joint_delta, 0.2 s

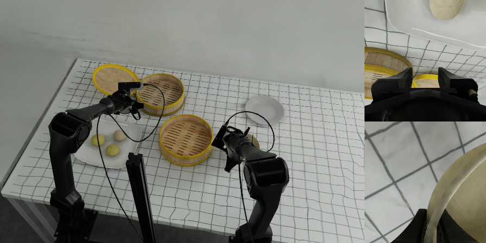R joints 20 92 -48 -22 37 -29, 315 -231 67, 32 -13 -94, 87 -35 35, 6. L joints -19 105 -73 33 39 -55, 446 237 110, 51 20 -84, -27 96 6, 40. Camera -411 -153 1137, 63 11 -77, 18 -98 0

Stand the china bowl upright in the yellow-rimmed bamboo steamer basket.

R553457386550574378494 L464654339671546246499
